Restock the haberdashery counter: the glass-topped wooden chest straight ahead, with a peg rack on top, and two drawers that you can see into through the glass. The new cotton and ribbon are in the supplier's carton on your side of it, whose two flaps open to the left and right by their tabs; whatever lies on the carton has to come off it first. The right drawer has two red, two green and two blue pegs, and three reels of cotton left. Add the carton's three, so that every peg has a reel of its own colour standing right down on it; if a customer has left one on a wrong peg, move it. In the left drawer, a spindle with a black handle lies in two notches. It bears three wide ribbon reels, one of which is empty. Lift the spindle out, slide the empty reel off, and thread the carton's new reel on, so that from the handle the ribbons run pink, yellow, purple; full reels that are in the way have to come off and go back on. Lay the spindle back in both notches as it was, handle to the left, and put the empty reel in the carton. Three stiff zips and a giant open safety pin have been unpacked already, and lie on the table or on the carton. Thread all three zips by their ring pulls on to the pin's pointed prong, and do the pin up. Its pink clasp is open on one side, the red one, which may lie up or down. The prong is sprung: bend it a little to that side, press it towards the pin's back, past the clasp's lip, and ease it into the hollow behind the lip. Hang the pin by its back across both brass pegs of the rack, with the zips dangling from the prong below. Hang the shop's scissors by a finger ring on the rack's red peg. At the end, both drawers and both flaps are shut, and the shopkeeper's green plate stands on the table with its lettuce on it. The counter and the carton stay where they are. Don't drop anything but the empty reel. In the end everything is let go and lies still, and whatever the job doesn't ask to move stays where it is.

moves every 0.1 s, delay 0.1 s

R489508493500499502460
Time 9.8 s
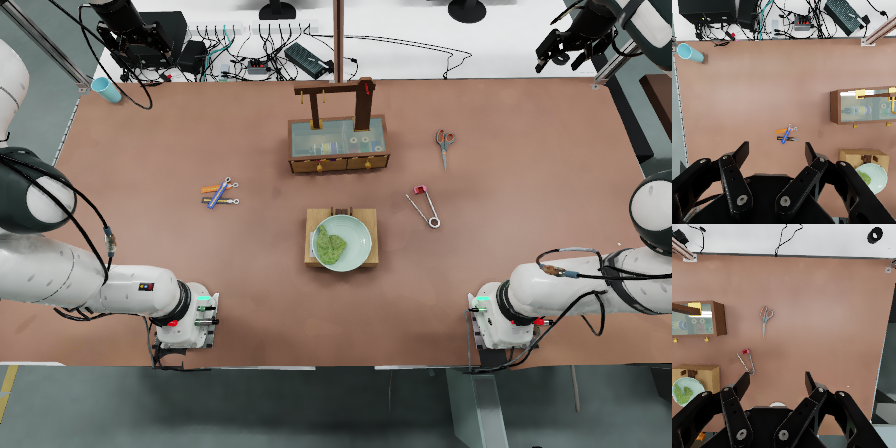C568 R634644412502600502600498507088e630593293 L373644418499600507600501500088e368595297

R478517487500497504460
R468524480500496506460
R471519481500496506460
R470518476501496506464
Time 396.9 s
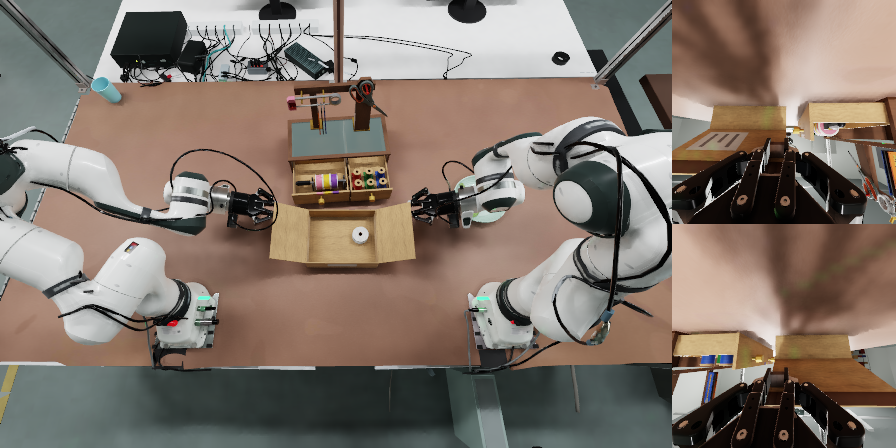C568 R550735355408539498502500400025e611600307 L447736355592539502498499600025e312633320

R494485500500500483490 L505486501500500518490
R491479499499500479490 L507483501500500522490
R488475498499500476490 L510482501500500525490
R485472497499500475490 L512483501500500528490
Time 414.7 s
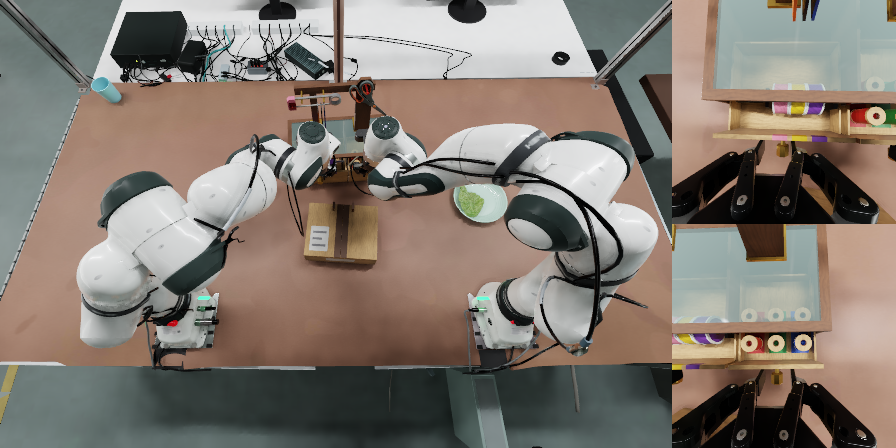C568 R525740396500598522600498508044e589610308 L475743393497598522600501509044e424618292

R496504529 L507495529499502498500
R497503524 L507494523499502497500
R497503522 L508494521499502497500
R498503519 L508493519499502497500
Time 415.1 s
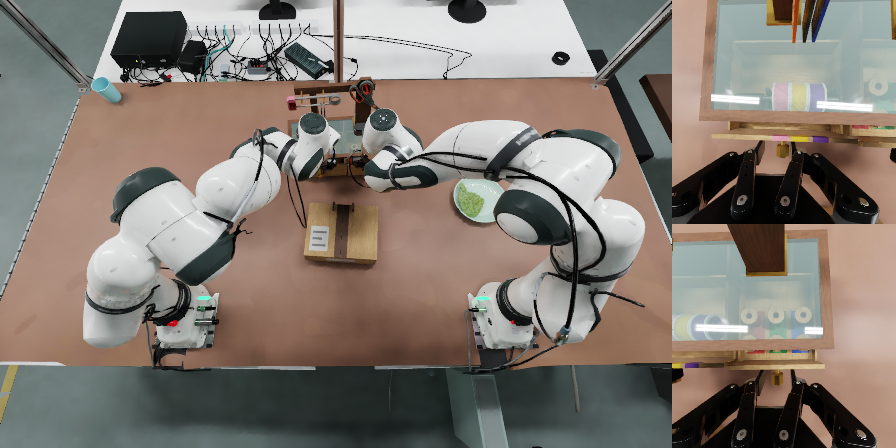C568 R524740401500598522600498508044e588612311 L474743399496598521600502509044e426620295

R498502517 L508493517499502497500
R498502514 L508492514500502497500
R498502514 L508492514500502497500
R498502514 L508492513500502497500
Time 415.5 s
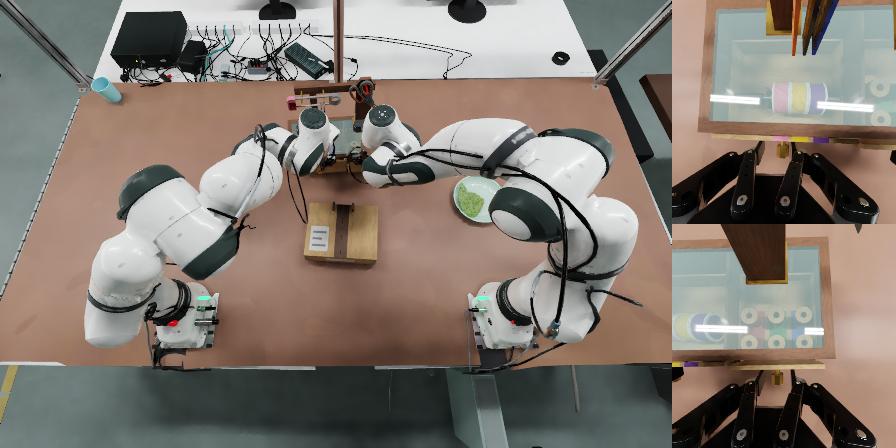C568 R524740404501598522600498508044e587613313 L474744403496598521600503509044e427622298

R498502514 L508492512499502496500
R499502514 L508492512499502496500
R499502513 L508492511499502496500
R499502512 L508491510500502497500
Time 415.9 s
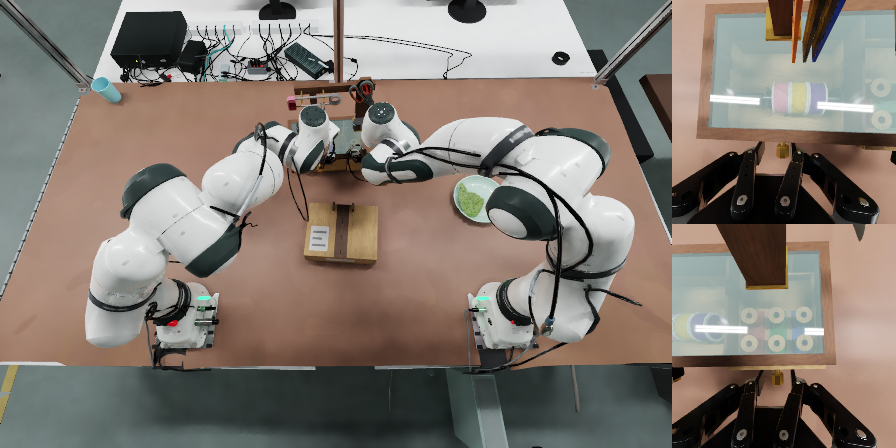C568 R524740406501598522600498508044e586614314 L474744405496598521600502509044e427623299

R499502511 L508491509500502497500
R499502509 L508491509500502497500
R499501508 L508491509500502496500
R499501507 L508490509501502496500
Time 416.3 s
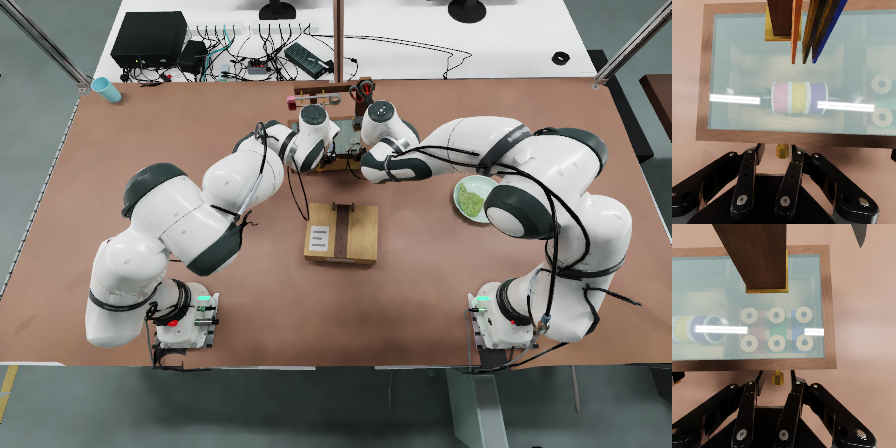C568 R523741408501598522600498508044e586615315 L474744405495598520600503509044e427624299

R499501507 L508490509501502496500
R499501506 L508490509501502496500
R500501505 L508490509501501497500
R500501505e503501505 L507491509
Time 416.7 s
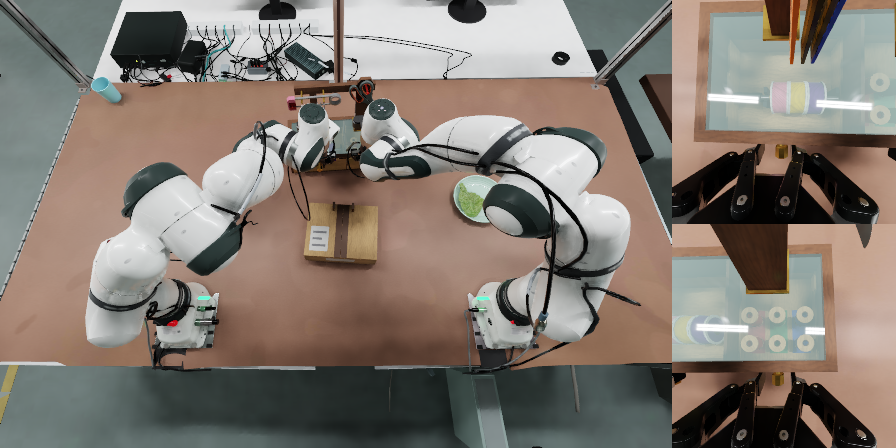C568 R523741408500598520600498508044e586615315 L474744405497598519600502508044e427624300

R500501505 L507491509
R500500505 L506491509502501498500
R501500505 L506491509502501498500
R501499505 L506491509502501498500
